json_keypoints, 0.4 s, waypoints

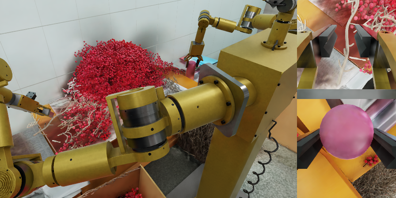R 581 -472 51, 27 -21 -94, -61 -79 0, 65. L 520 572 205, 43 -42 -80, -78 -62 -9, 28. Camera -253 667 767, 61 -52 -60, -65 -76 0
{"right": {"points": [549.1, -447.3, 163.7, 607.1, -438.6, 50.7, 555.2, -506.0, 50.9]}, "left": {"points": [468.9, 622.4, 301.0, 501.4, 557.1, 202.8, 539.1, 587.3, 207.1]}}

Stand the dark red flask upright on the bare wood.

{"right": {"points": [549.7, -447.0, 236.5, 595.8, -455.8, 123.9, 568.8, -490.2, 124.0]}, "left": {"points": [469.0, 622.3, 301.2, 501.0, 556.5, 202.8, 539.8, 587.6, 207.4]}}
